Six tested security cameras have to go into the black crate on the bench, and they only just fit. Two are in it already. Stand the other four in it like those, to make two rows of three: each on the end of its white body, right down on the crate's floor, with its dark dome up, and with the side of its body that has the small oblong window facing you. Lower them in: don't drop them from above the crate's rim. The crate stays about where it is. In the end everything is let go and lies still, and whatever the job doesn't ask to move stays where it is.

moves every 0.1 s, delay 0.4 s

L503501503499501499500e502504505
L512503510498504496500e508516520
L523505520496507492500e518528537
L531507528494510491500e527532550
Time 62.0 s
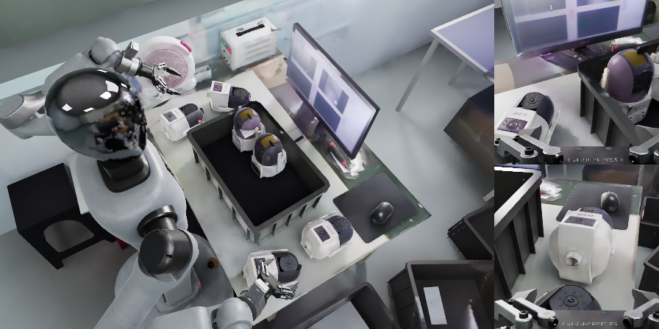C558 R534791330557558559571502430102e405750262 L436754501580559509512500401102e316721430

L535508533495511492500e535528558
L534507535497511495500e539520557
L528505533498510498500e538510551
L521501529499507499500e531502540
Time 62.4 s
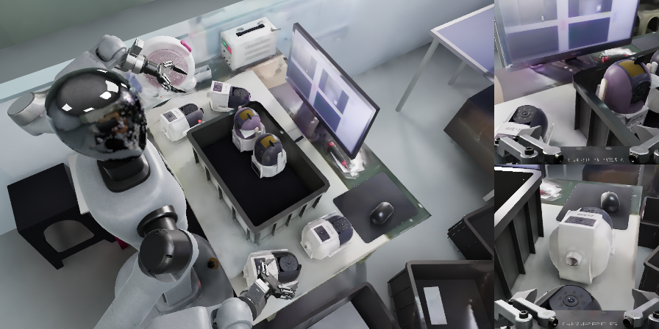C558 R534791330557558559571502430102e405750262 L445756506585552497500494400102e323728441

L511501520500504500500e519499524
L503501509e508499509
L500501503
hold
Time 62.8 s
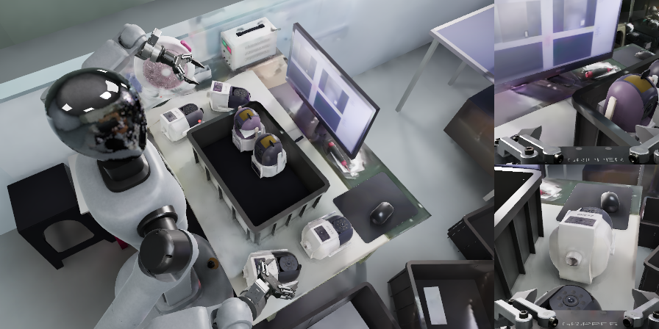C558 R534791330557558559571502430102e405750262 L457757518586547482485491402102e335734460

hold
hold
L503500498e502499502
L511501493501504501500e506497508
